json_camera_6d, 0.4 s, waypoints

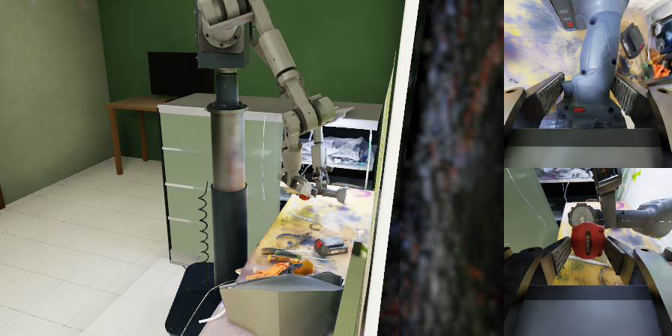R 209 103 1534, 33 26 91, 92 14 -37, 49. L 292 105 1610, 3 98 -22, -48 -18 -86, 63. Base. Camera 757, 0 -94 -34
{"right": {"position": [0.209, 0.103, 1.534], "rotation": [0.225, -0.956, 0.187, 0.916, 0.143, -0.374], "gripper": 0.049}, "left": {"position": [0.292, 0.105, 1.610], "rotation": [0.879, -0.129, -0.459, -0.476, -0.181, -0.861], "gripper": 0.063}, "base": [0.000, 0.000, 0.000]}

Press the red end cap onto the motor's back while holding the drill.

{"right": {"position": [0.206, 0.101, 1.535], "rotation": [0.210, -0.964, 0.163, 0.920, 0.138, -0.368], "gripper": 0.005}, "left": {"position": [0.293, 0.104, 1.607], "rotation": [0.898, -0.133, -0.420, -0.439, -0.190, -0.878], "gripper": 0.022}, "base": [0.000, 0.000, 0.000]}
